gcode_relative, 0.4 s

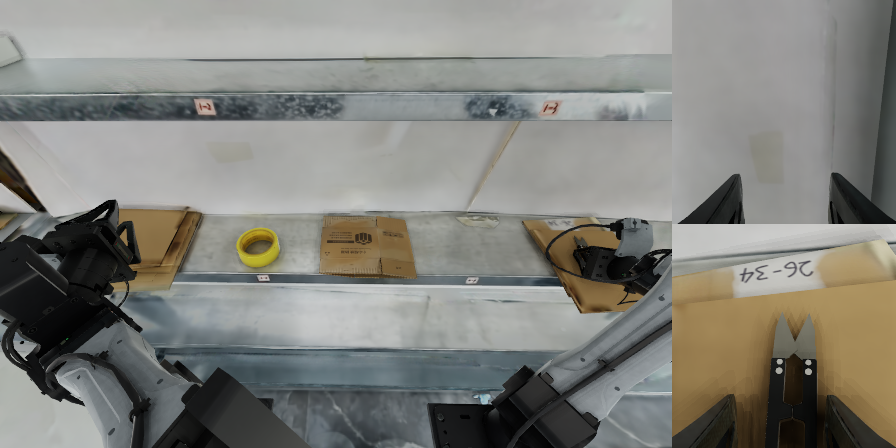R 338 -541 30, 84 -8 -53, -12 -99 -5, 44. L 229 369 238, 98 18 0, 0 1 100, 43. Camera -94 12 547, 71 3 -70, 3 -100 -1

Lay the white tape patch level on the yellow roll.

T1 G91 G1 X20.0 Y35.4 Z21.7 A-1.0 B0.9 C-9.3 S50.7
T2 G91 G1 X0.0 Y0.0 Z0.0 A0.0 B0.0 C0.0 S44.0
